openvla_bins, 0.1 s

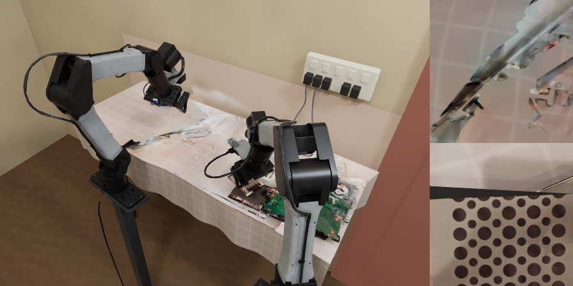R 98 113 1003, -17 58 79, 83 -35 44, 65. L -151 -128 1139, 17 46 87, 91 27 -32, 98. Camera 783, 0 -76 -64

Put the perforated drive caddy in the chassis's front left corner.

132 133 124 129 117 120 159 128 128 128 128 128 128 254
